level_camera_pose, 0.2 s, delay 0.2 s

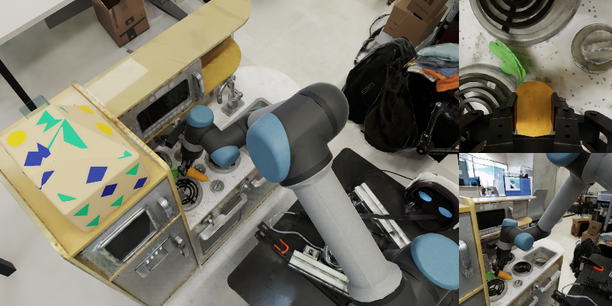R -157 1117 593, -24 96 -10, 40 19 90, 29. Camera 1226, 0 86 51, 100 0 0
R461779398476596490540519590029

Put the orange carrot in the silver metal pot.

R465772398469595492533519593000
